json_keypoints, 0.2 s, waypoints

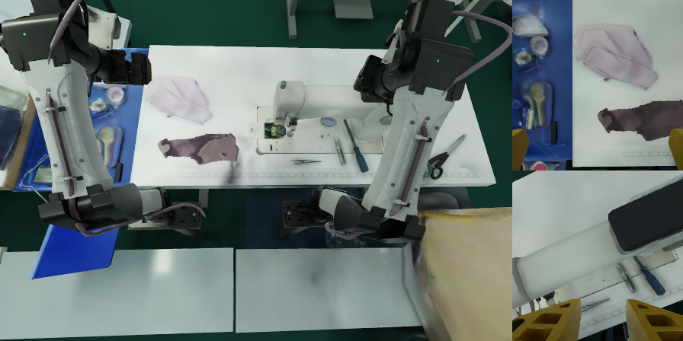R 231 -290 339, 48 -13 -86, -38 -92 -7, 28. L 272 270 326, 49 0 -87, -2 -100 -1, 94. Camera -129 -1 840, 31 -5 -95, -2 -100 5
{"right": {"points": [172.7, -274.1, 443.2, 240.0, -267.9, 341.1, 221.6, -312.5, 337.7]}, "left": {"points": [213.2, 269.2, 430.4, 270.8, 212.5, 325.0, 272.7, 326.5, 326.4]}}

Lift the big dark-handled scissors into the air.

{"right": {"points": [157.1, -296.4, 444.8, 226.0, -294.4, 343.7, 204.8, -337.7, 339.9]}}
